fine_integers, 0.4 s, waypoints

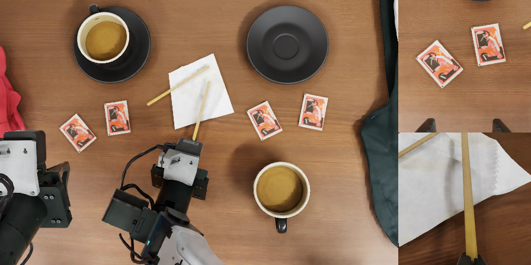R 307 91 17, 83 -22 -51, -24 -97 3, 4. L 260 281 190, 55 1 -84, 2 -100 0, 33. Camera 265 32 718, 10 7 -99, 1 -100 -6
30669,9081,1705,25930,-2931,14738,406,25950,28100,18952,-30076,-300,-8961,3307

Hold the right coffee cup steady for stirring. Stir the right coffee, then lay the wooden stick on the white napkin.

30732,9113,1745,25859,-3032,14848,0,25968,28122,18929,-30064,-288,-8961,3422
